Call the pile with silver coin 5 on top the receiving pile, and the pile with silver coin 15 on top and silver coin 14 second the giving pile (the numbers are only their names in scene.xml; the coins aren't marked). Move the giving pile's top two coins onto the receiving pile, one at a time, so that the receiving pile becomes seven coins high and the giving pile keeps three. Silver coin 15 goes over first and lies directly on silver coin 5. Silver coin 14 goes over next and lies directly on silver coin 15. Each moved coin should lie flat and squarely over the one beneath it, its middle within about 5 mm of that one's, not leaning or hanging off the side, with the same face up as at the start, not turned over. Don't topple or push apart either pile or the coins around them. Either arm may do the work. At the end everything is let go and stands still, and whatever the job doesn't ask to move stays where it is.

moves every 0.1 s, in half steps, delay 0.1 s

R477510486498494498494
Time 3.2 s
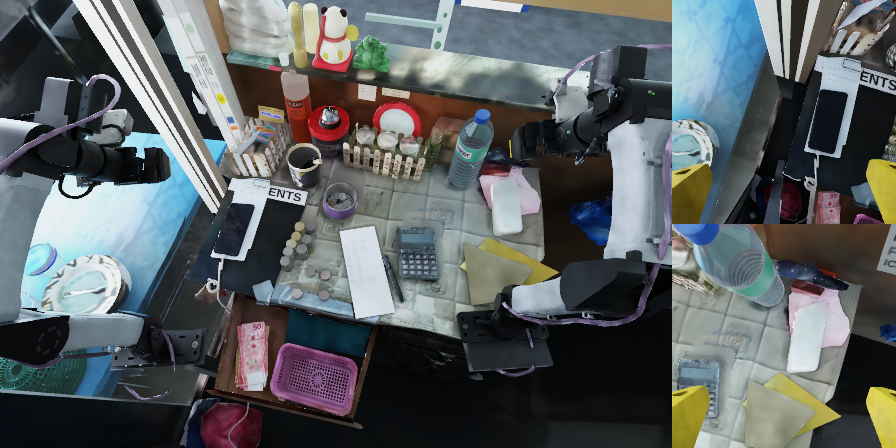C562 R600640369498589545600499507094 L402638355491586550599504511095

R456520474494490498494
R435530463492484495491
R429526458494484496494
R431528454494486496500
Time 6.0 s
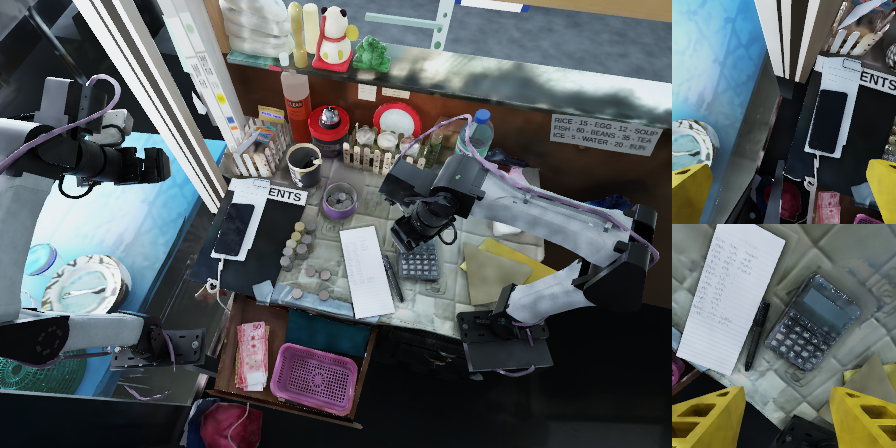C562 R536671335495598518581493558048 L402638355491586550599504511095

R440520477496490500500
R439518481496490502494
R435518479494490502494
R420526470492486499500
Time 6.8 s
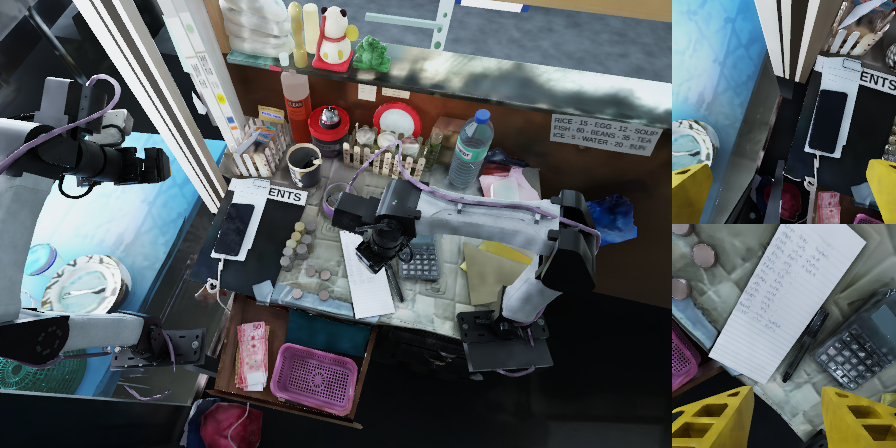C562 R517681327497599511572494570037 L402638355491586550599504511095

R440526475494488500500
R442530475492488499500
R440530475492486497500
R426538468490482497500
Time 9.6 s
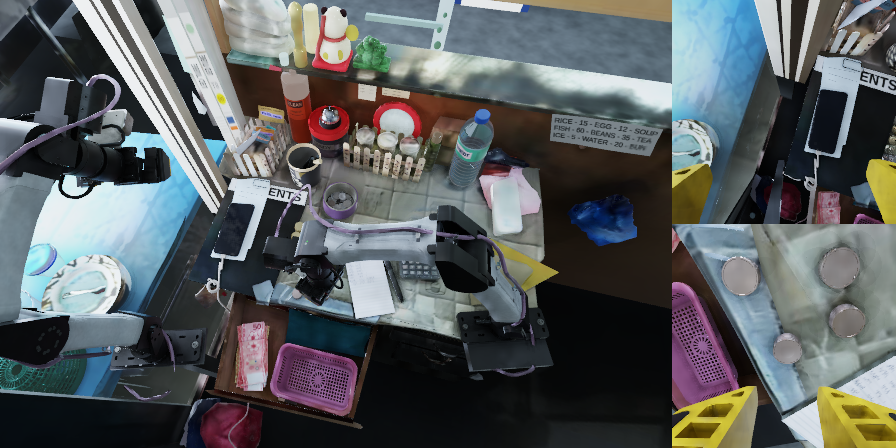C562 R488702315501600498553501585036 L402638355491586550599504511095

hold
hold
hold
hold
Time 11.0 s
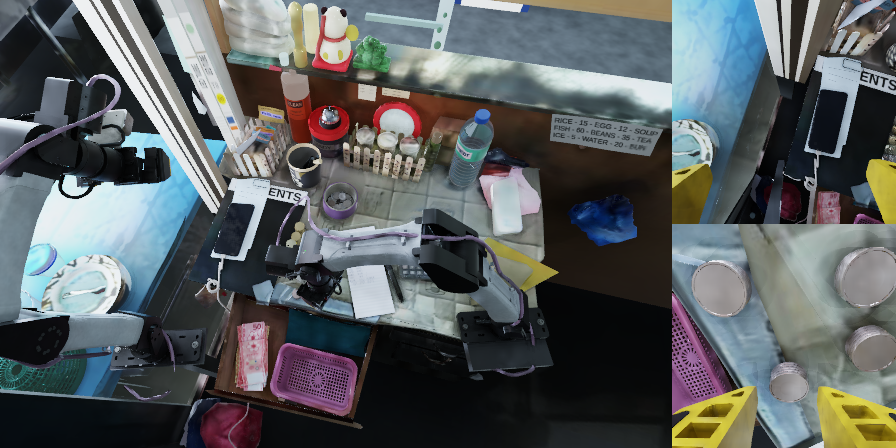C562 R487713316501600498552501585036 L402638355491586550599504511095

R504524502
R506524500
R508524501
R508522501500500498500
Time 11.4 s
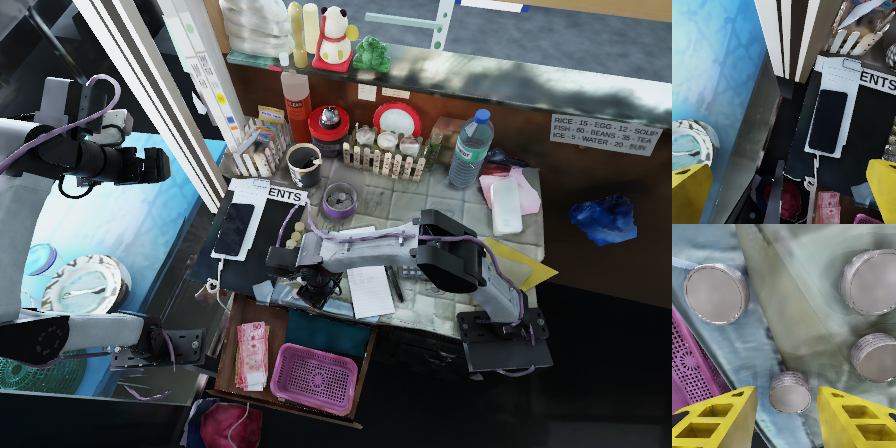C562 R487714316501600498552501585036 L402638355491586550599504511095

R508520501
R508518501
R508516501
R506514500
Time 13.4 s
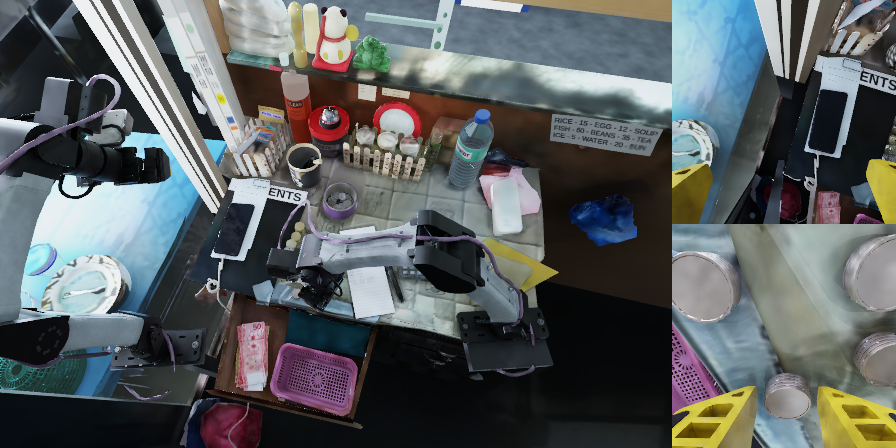C562 R487715315502600498552501585036 L402638355491586550599504511095

R494484504
R494484504
R496488502
R498490502
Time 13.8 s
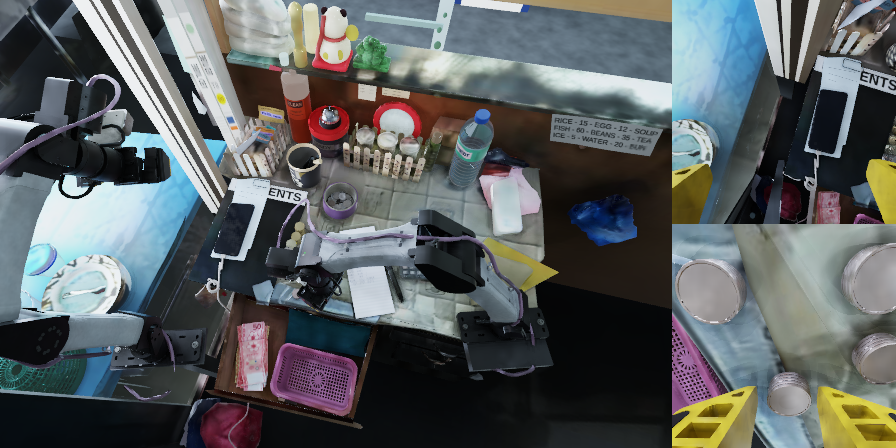C562 R487714316502600498552501585036 L402638355491586550599504511095

R498492500
R498494500
R498496500
hold
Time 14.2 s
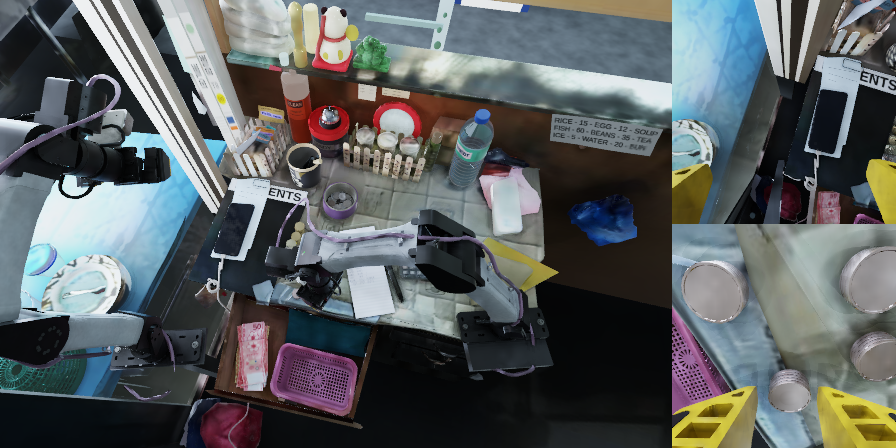C562 R487714316502600498552501585036 L402638355491586550599504511095

hold
hold
hold
R498496500
R498496500
R498496500
R498496502
R498496502
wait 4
R500498500500500500495
R500498500500500500495
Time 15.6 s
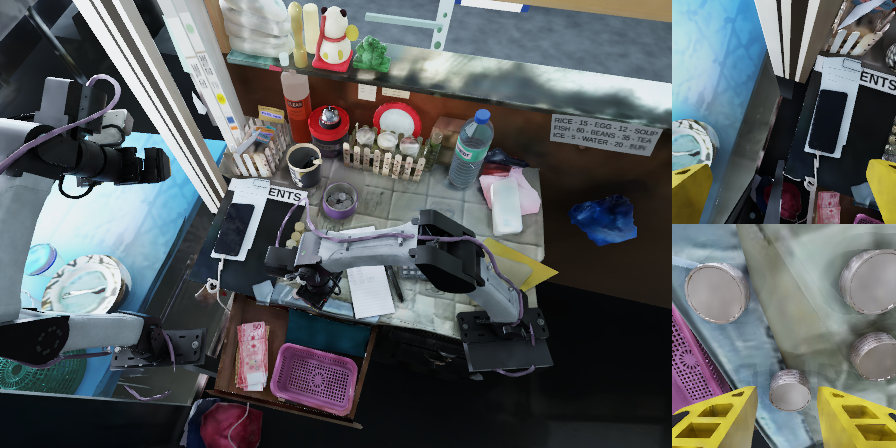C562 R486714316502600498552501585034 L402638355491586550599504511095

R500498500500500502494
R500500500500500502494
R500500500500500500494
R500500500500500500494
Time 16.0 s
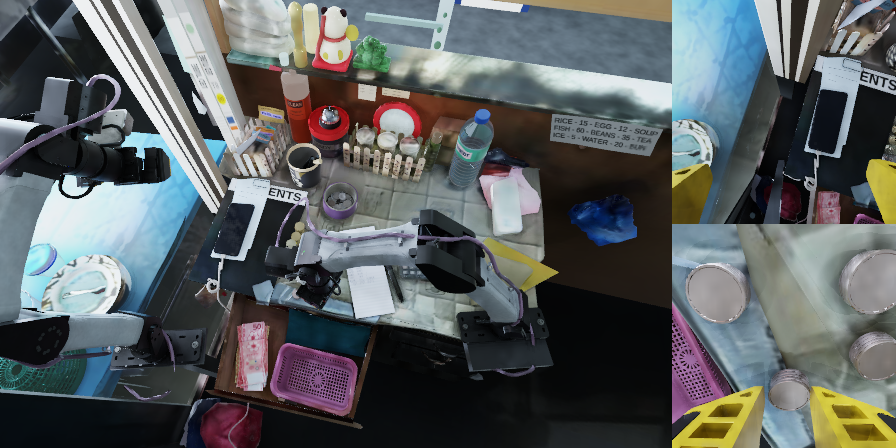C562 R486713316502600498552501585025 L402638355491586550599504511095

hold
hold
hold
hold
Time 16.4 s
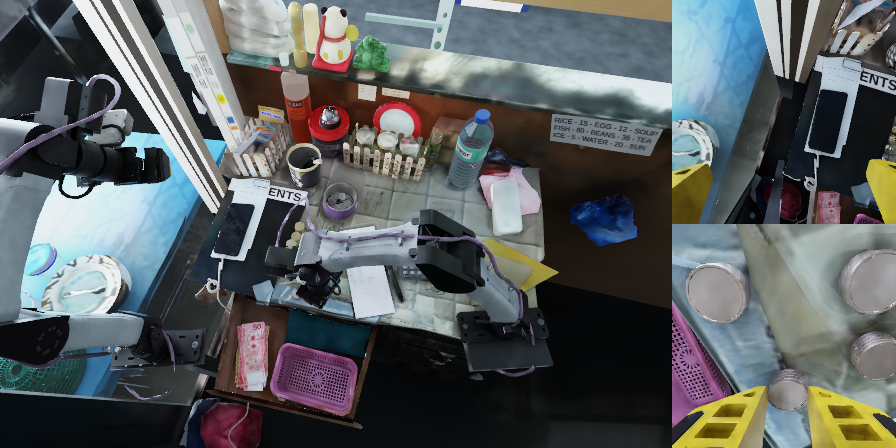C562 R486713315502600498552501585022 L402638355491586550599504511095

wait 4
R500496500500500502500
R498492500
R498490500
R498490500502500504500
R498490500
R498488500
R500492502500500502512
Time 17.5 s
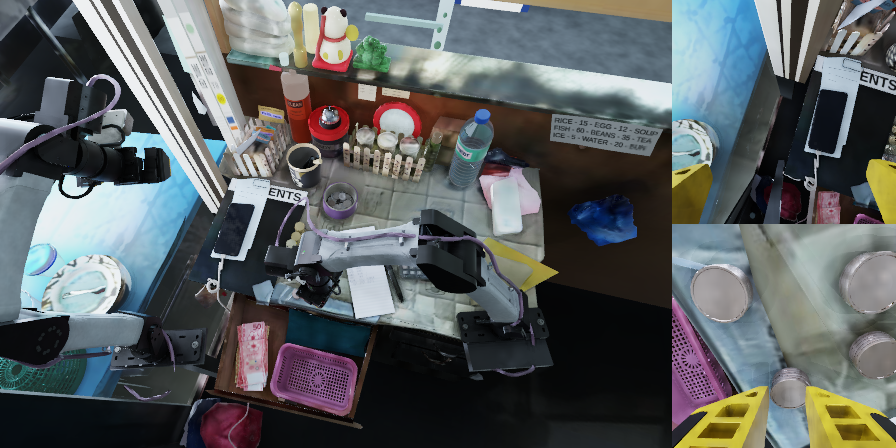C562 R486713315501600498552501585022 L402638355491586550599504511095

R500494502500500502512
R500496500500500502506
hold
hold
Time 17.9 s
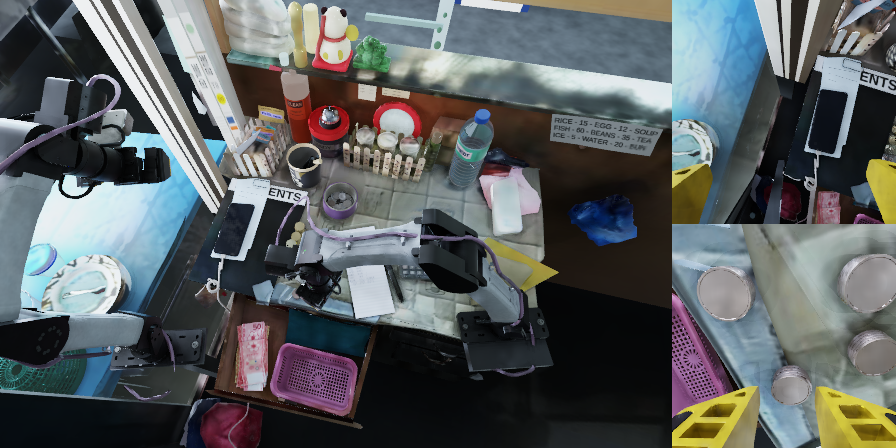C562 R486712315500600498552502585033 L402638355491586550599504511095

hold
R506506500500500496500
R510508499
R510510499
R508512501
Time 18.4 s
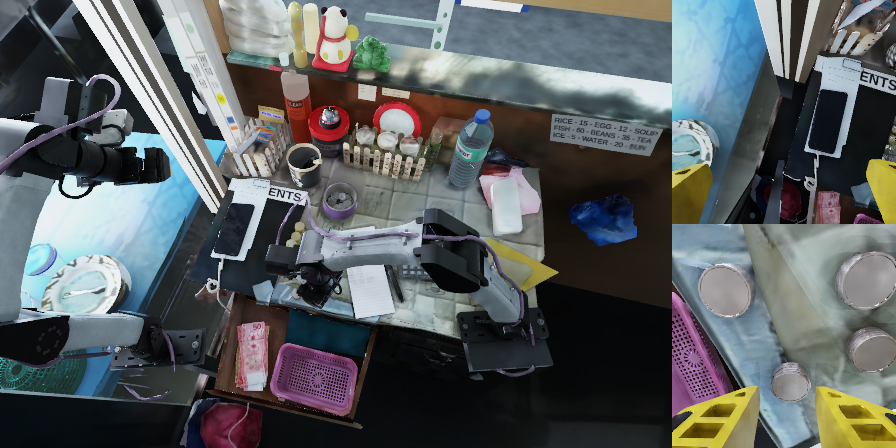C562 R487712315501600498552501585033 L402638355491586550599504511095

R502508502
R498506502
R498506502
R500506502
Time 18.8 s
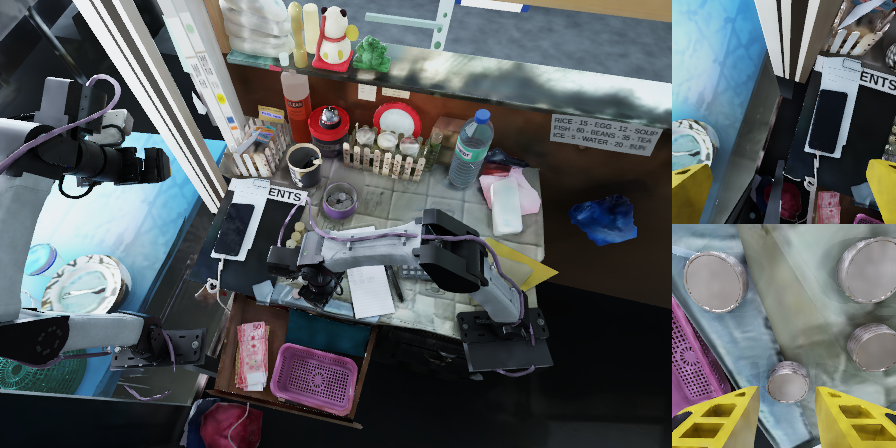C562 R487713315501600498552501585033 L402638355491586550599504511095

R500506502
R502506502
R502506502
R502506500
R502506500
R502504500
R502504502
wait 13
R500504500498500498500
hold
R500504500
R500504498
R500504498
hold
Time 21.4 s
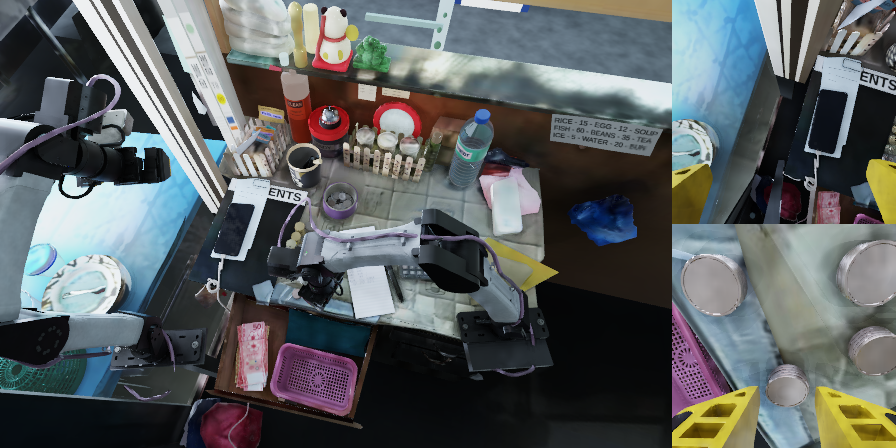C562 R487714315501600498552501585033 L402638355491586550599504511094

hold
hold
R498496500
R498496500
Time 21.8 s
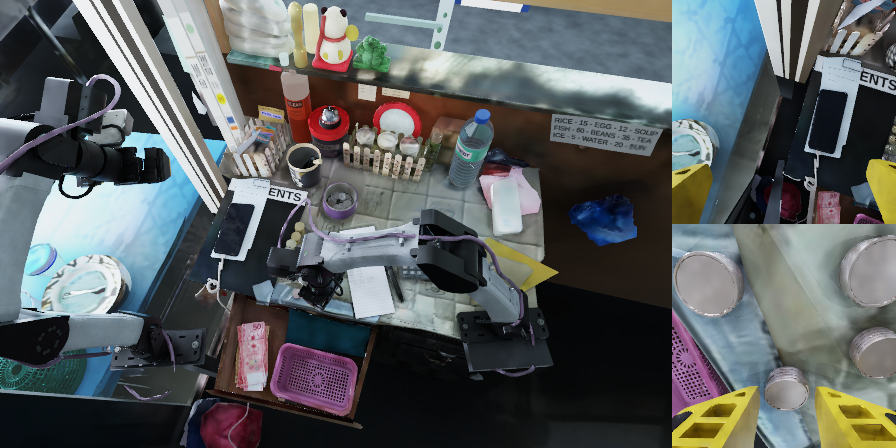C562 R488714315502600498552501586033 L402638355491586550599504511094

R498496500
hold
hold
hold
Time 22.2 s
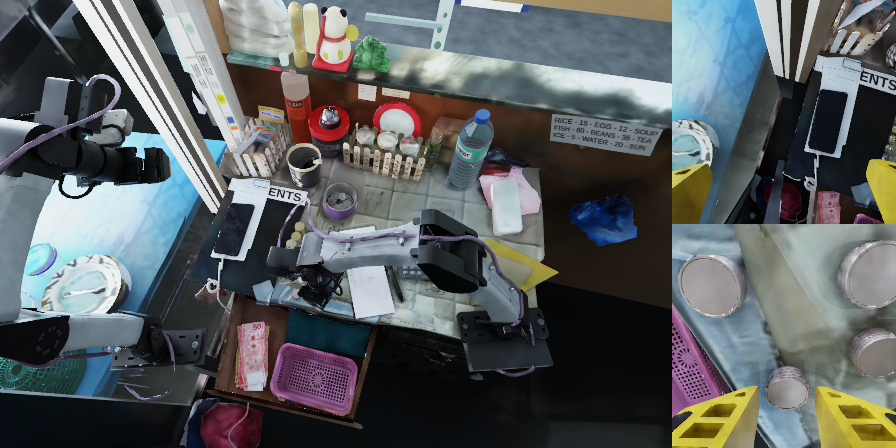C562 R487714315502600498552501586033 L402638355491586550599504511094

hold
R500500500500500500495
R498500500500500500495
R500500500500500500494
R500500500500500500494
R500502500500500500494
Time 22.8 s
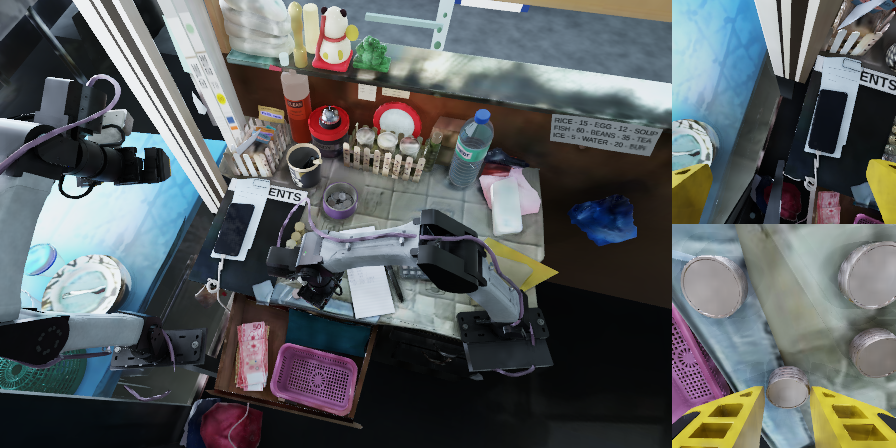C562 R487714315501600498552501586025 L402638355491586550599504511094

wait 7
R498494500500500502500
R496486500502500504500
R486474499
R474462498
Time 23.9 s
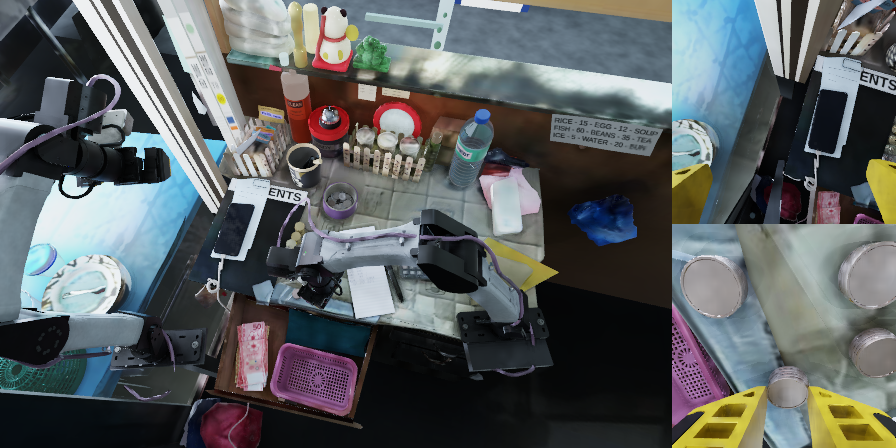C562 R487713315501600498552501586024 L402638355491586550599504511094

R458460497500500502500
R454472496
R468488493498502494500
R485496489499502490500
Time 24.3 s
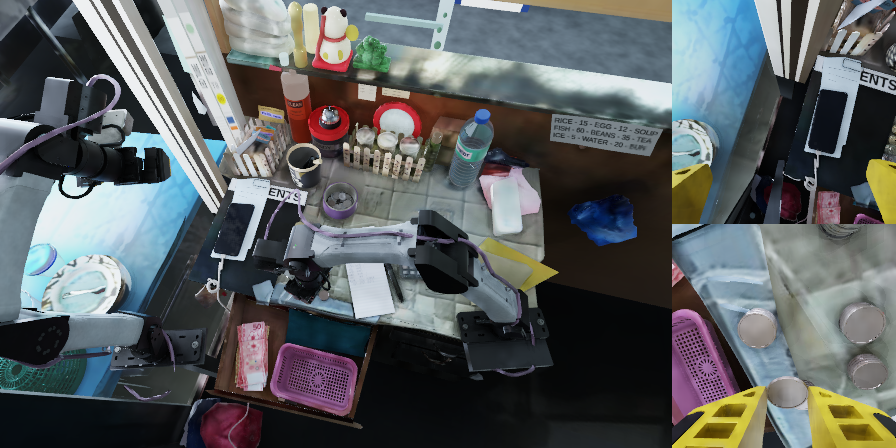C562 R478708317497600499552502586024 L402638355491586550599504511094

R491496485499502492500
R491494485498502494500
R491494487
R489498489
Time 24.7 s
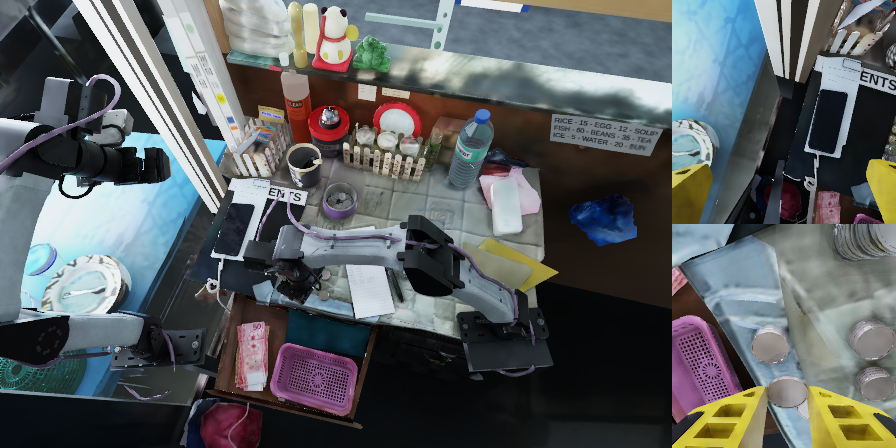C562 R475708316500600498552502586024 L402638355491586550599504511094

R489502489
R489502487
R495500488
R499498488
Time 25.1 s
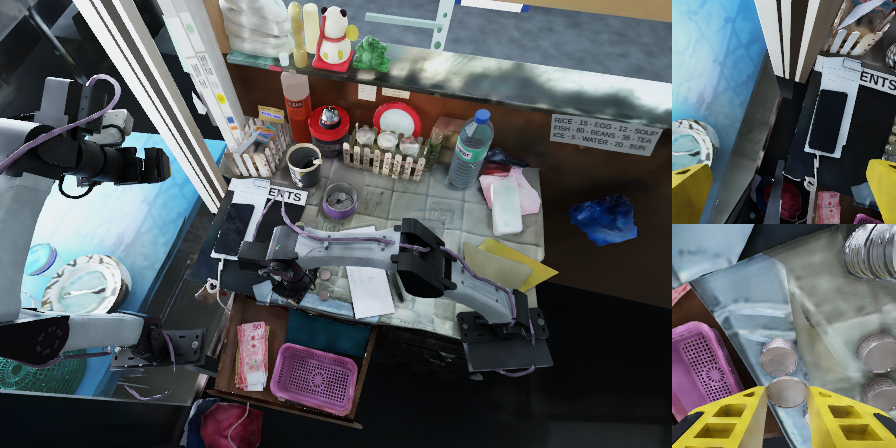C562 R473709316500600498552501586024 L402638355491586550599504511094

R501494488
R501494490
R499494490
R499494490
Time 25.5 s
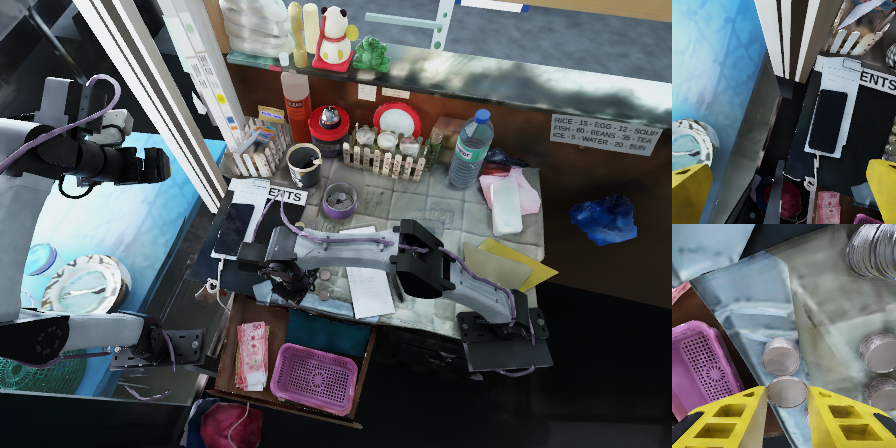C562 R473709316501600498552501585024 L402638355491586550599504511094

R499496492
R498498496
R500498500
hold
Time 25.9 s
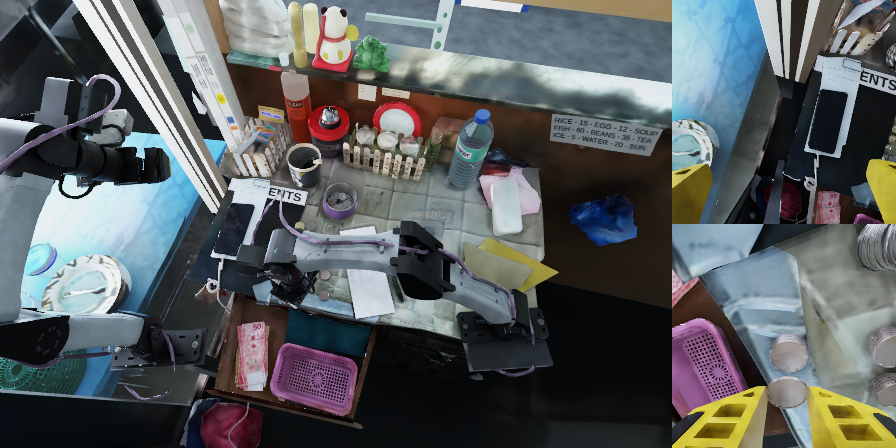C562 R473709315501600498552501585024 L402638355491586550599504511094

hold
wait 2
R496506506
R491510509
R491510509
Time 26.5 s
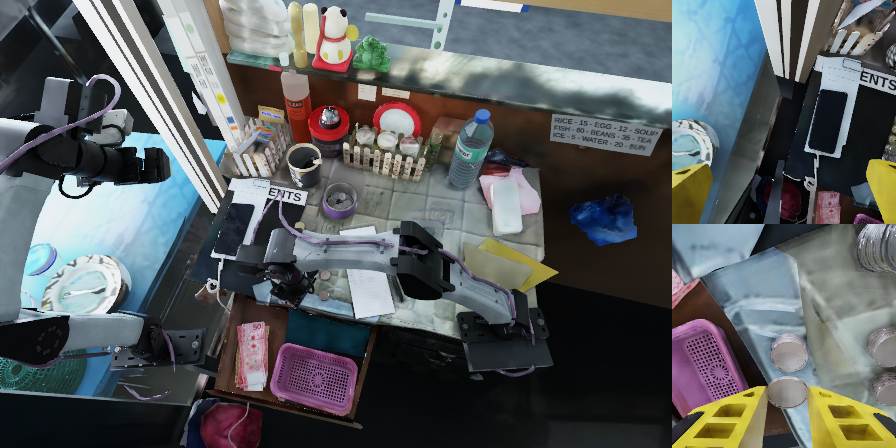C562 R472709315501600498552501585024 L402638355491586550599504511094

R493512507
R495512508
R493510507
R496512506
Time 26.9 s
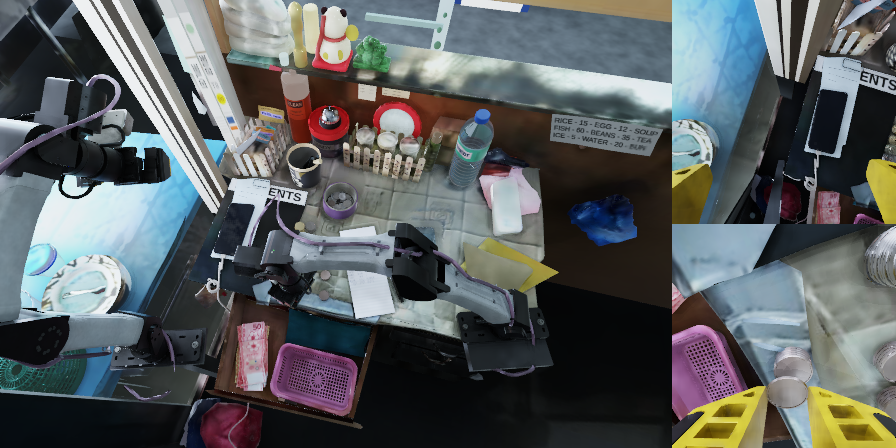C562 R471711315501600498552501585024 L402638355491586550599504511094

R500510506
R500508506
R500508506
R500508506
R500508506
R500508506
R500508506
R502508506
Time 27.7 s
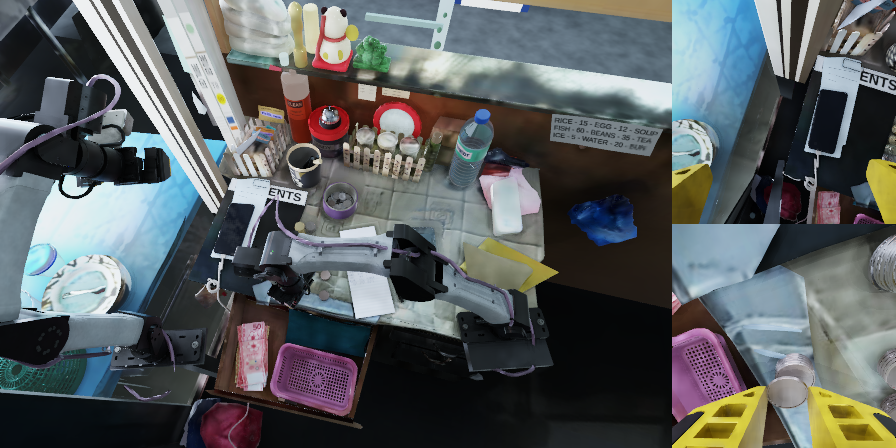C562 R471712315501600498553501585024 L402638355491586550599504511094

R502508504
R504506502
hold
hold
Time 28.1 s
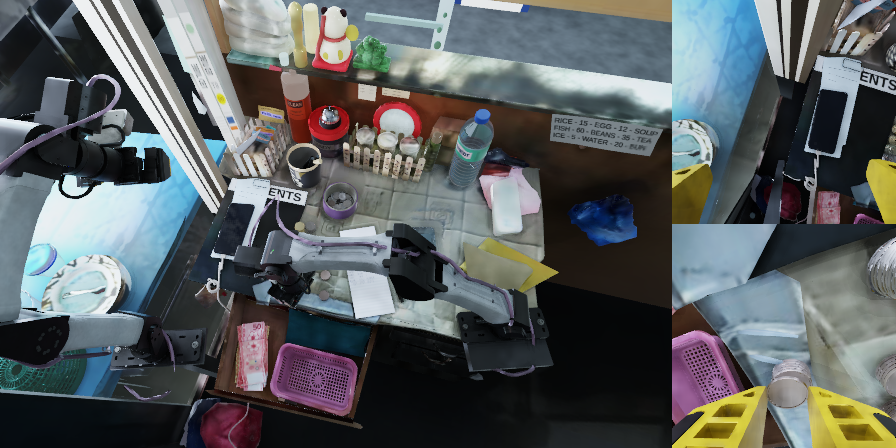C562 R471713316501600498552501585024 L402638355491586550599504511094

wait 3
R500496500
R500494500
R500494500
R498492500
R498492502
R498492504
R498494506
R497494508
R497494508
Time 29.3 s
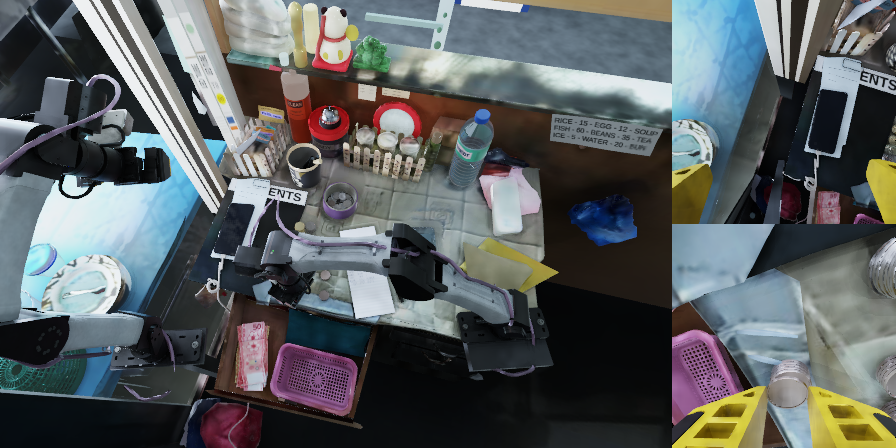C562 R471713316501600498552501585024 L402638355491586550599504511094

R498494506
R498494504
R498494502
R498494502
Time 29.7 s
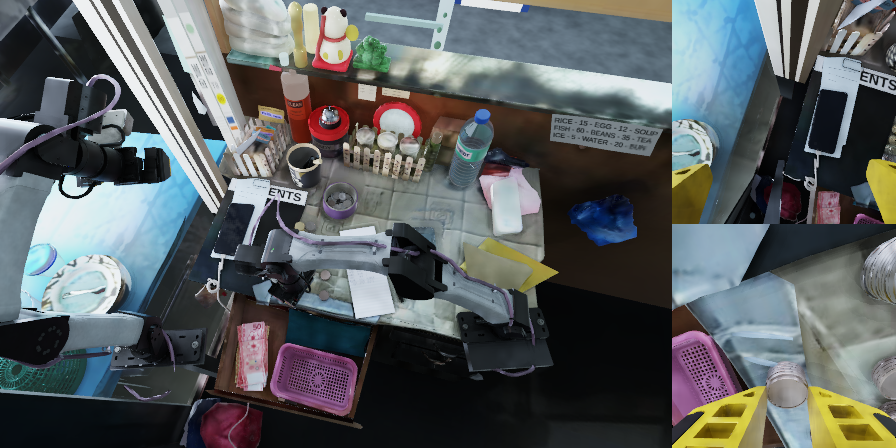C562 R471713317501600498552501585024 L402638355491586550599504511094

R498496502
hold
hold
hold
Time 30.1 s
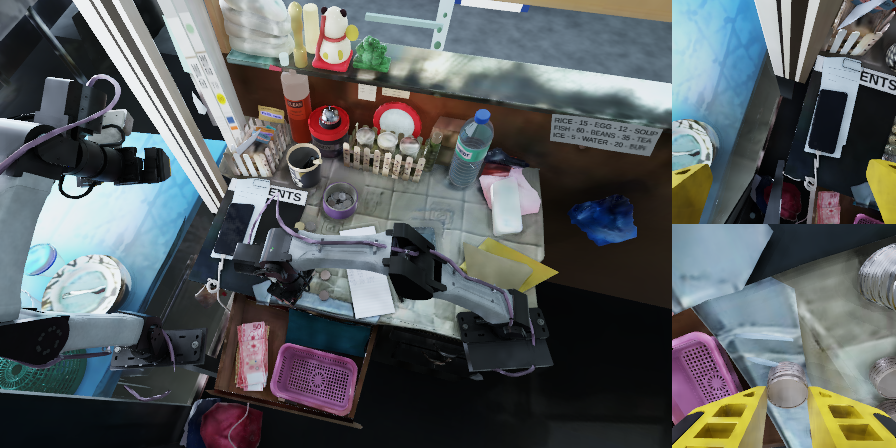C562 R470712317501600498552501585024 L402638355491586550599504511094

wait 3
R500502498
R500504498
hold
R502504500
R502504500500500500510
R500504498500500500510
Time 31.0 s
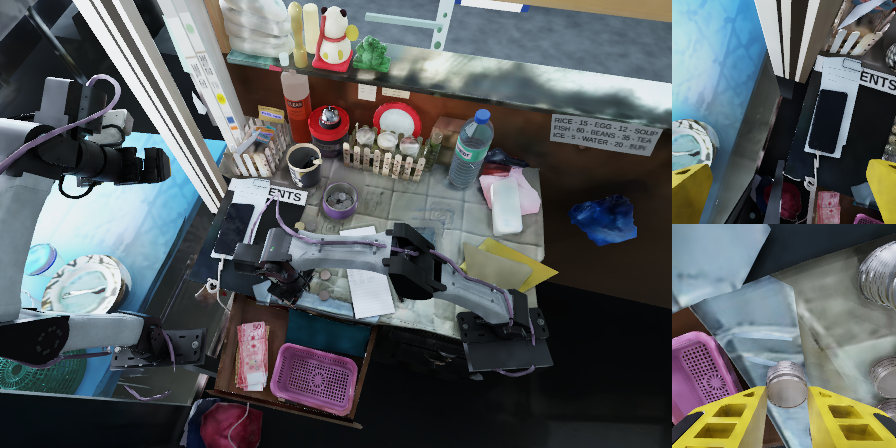C562 R471712317501600498552501585027 L402638355491586550599504511094

R500504500500500500506
hold
hold
hold
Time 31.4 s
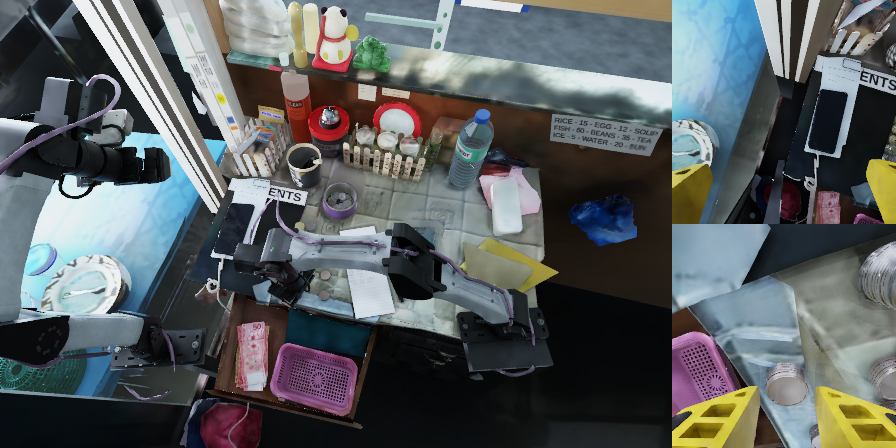C562 R471713317501600498552501585033 L402638355491586550599504511094

R498492500502500502500
R496484500502500504500
R514474499
R530462496
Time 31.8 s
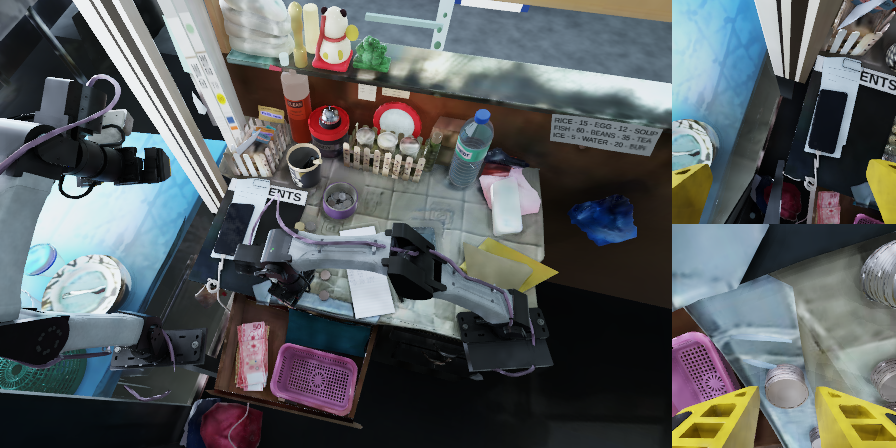C562 R471714317502600497552501585033 L402638355491586550599504511094

R546454496
R536440499503500510500
R528446500503500512500
R518454503503500512500
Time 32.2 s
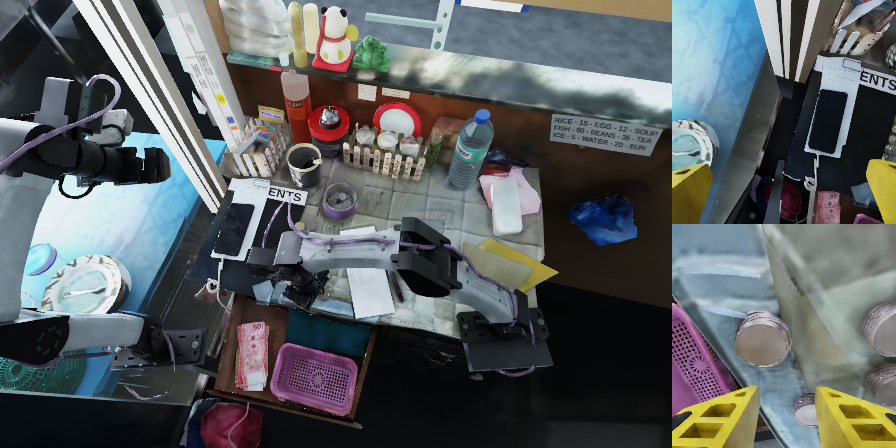C562 R481713315506600497552500585033 L402638355491586550599504511094

R514462503503500512500
R510466505503500512500
R506466504503500512500
R502464504503500512500
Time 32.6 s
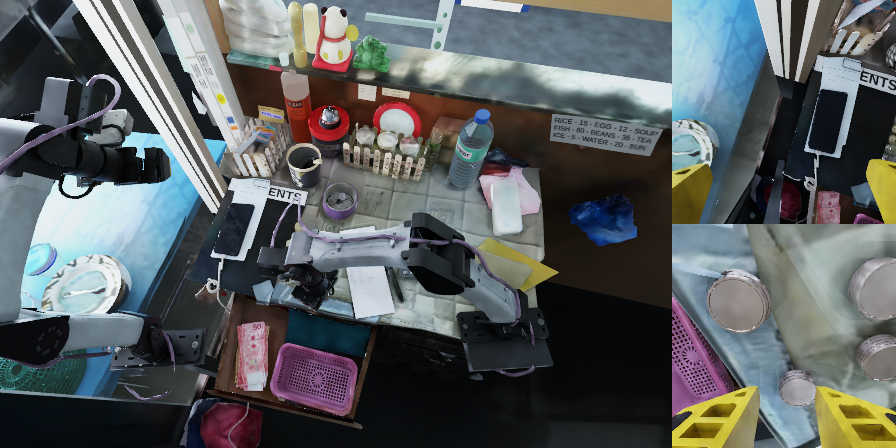C562 R486713315506600497552499585033 L402638355491586550599504511094

R502464504503500512500
R504466504503500510500
R502466504503500510500
R496464504503500510500
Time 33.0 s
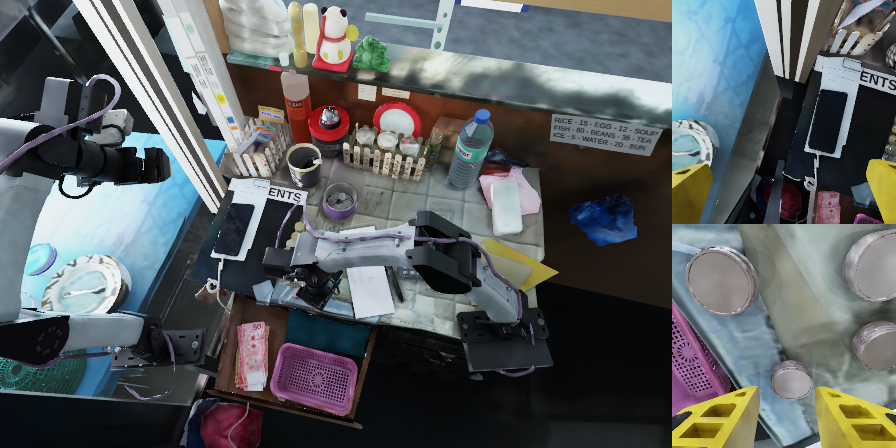C562 R488713315506600497552500585033 L402638355491586550599504511094

R492464505503500510500
R492464505503500510500
R492464505503500510500
R492462505503500510500
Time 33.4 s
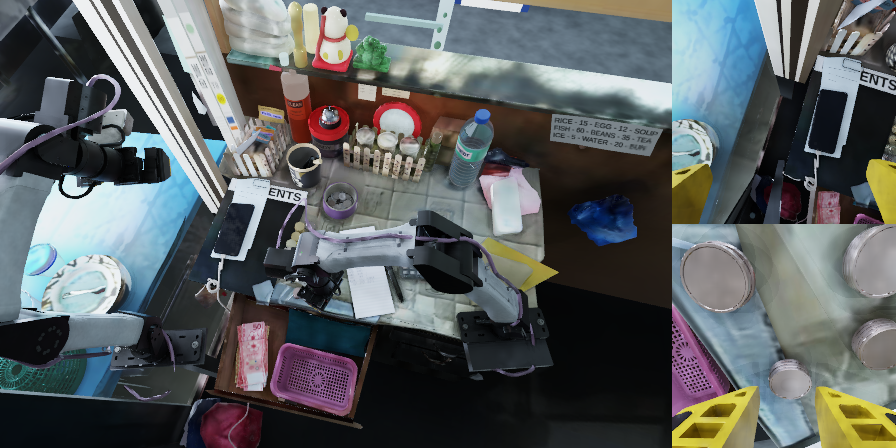C562 R488713315506600497552500585033 L402638355491586550599504511094

R492466505503500508500
R494478504502500506500
R498494502
hold
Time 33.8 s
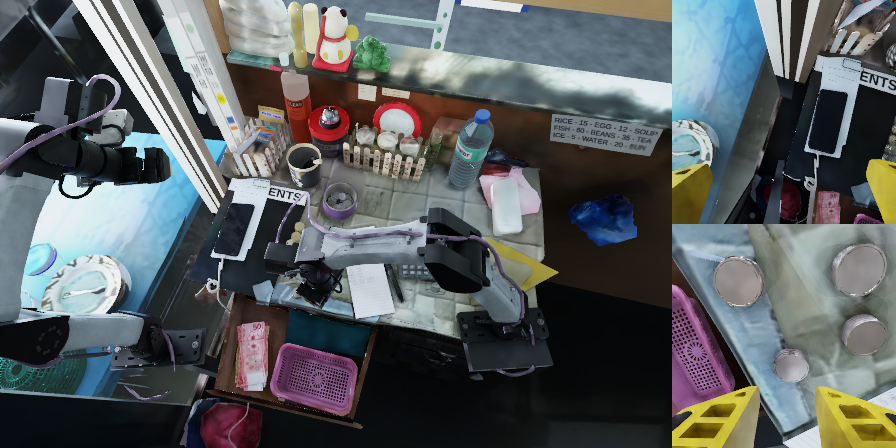C562 R487708315501600498552501585033 L402638355491586550599504511094

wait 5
R500512502
R500520502
R500524502
R504530502
R506534500
R506532500
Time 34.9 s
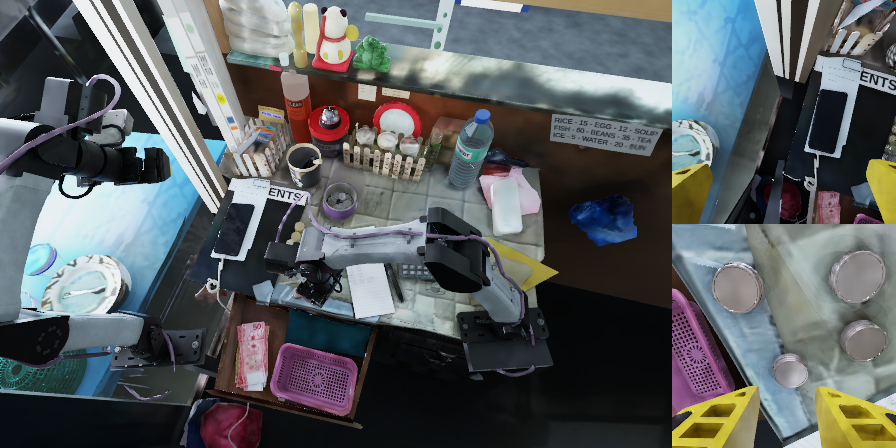C562 R487710316500600498552502585033 L402638355491586550599504511094

R506530500
R504530500
R506530498
R508530499498500494500
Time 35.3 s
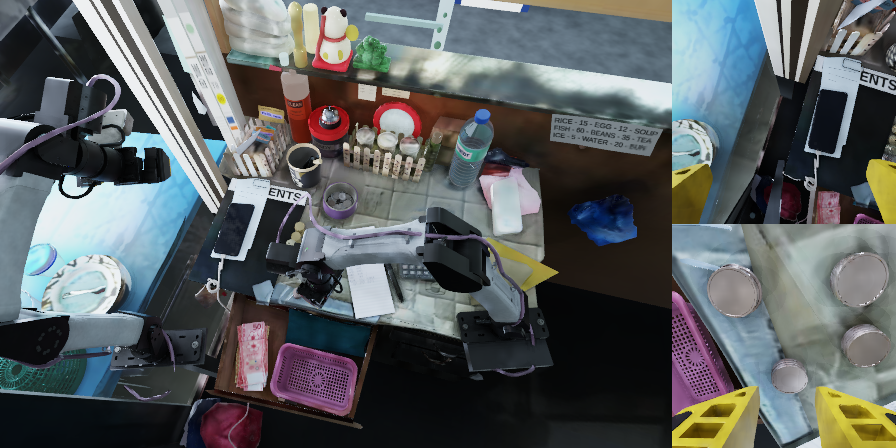C562 R486710316499600498552502585033 L402638355491586550599504511094

R510532499498500494500
R510530499498500494500
R510530499499500492500
R508528499498500494500
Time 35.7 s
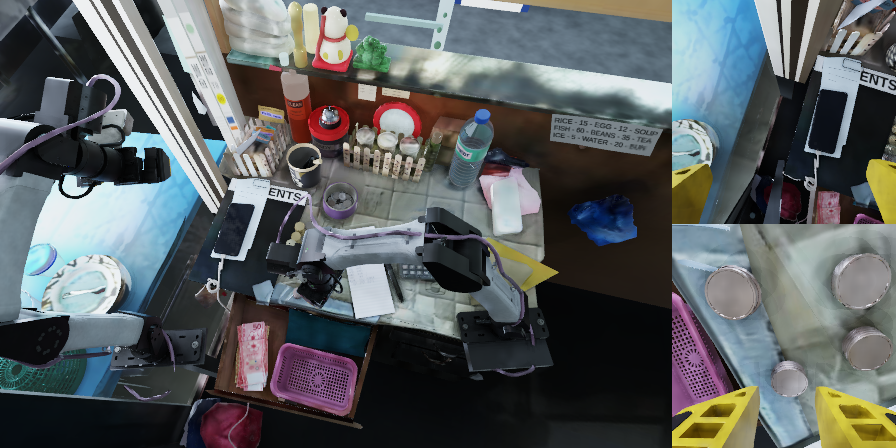C562 R486711316499600498552502585033 L402638355491586550599504511094

R508526499498500494500
R508524499498500494500
R506518498
R504510498
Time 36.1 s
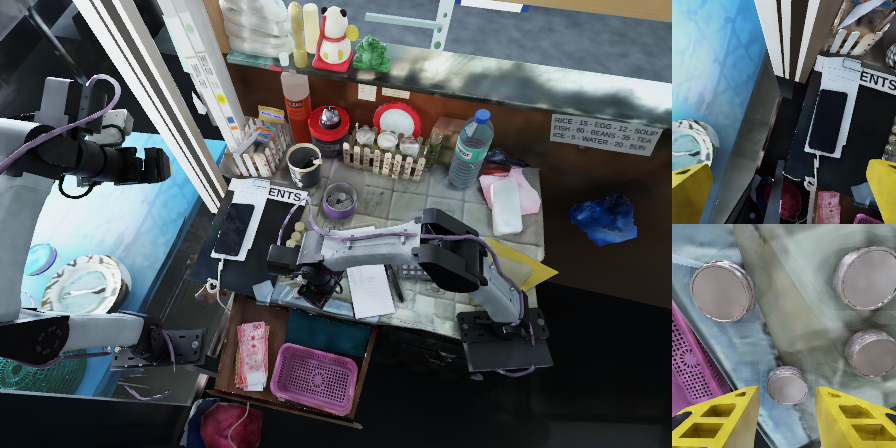C562 R487714316501600498552501585033 L402638355491586550599504511094

hold
hold
hold
hold
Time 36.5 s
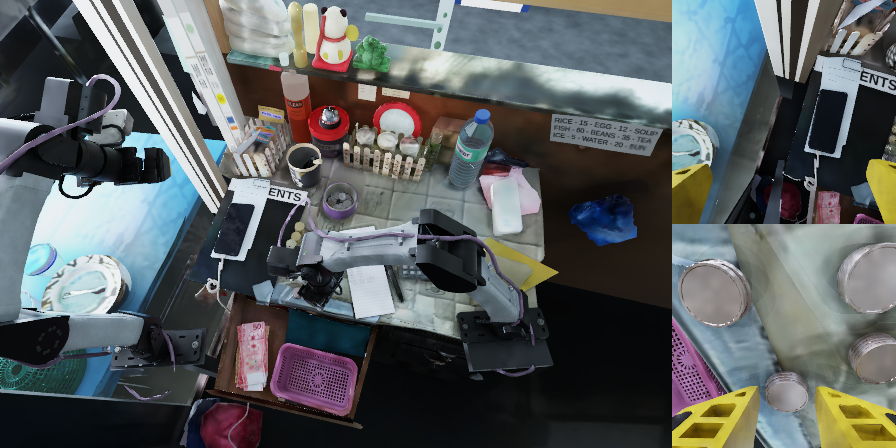C562 R487715316502600498552501585033 L402638355491586550599504511094

hold
hold
hold
R500496498
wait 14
R498496502
R498496502
R498496500
R496496500
R496498500
R496496502
R496496502
R496496500
R496498500
R496498500
R496498502
R496498502
hold
hold
hold
